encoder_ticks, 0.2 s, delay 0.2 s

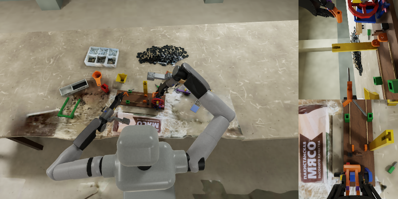R joints 94 45 -78 -88 30 57 78, 453 -94 168, 4 45 -89, 98 -20 -5, 26. L joints -2 61 24 -122 37 6 -3, 480 140 131, 85 -52 -6, -4 5 -100, 12. Camera -122 -22 1145, 48 -1 -88, -5 -100 -1
3117,2563,1162,1044,2384,2694,2941,26,2031,2741,2325,663,2473,2119,2018,12

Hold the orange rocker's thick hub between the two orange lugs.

3159,2316,998,1218,2358,2708,2888,0,2044,2732,2307,663,2478,2109,2009,0
